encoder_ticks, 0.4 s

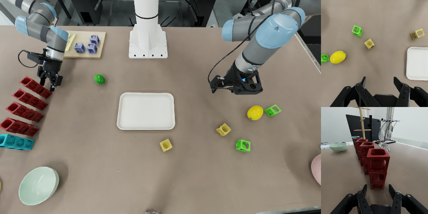R joints 7 -109 110 -76 46 126, 364 -574 29, 70 -42 -58, -51 -86 0, 72. L joints -51 -113 -107 -84 -123 -50, 503 335 181, 0 0 -100, -1 -100 0, 88. Camera 804 10 700, -41 7 -91, 5 100 5
2129,810,3298,1182,2576,3482,72,1465,768,826,1090,647,1483,88

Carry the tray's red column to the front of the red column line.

2082,784,3366,1099,2564,3541,88,1465,768,826,1090,647,1483,88
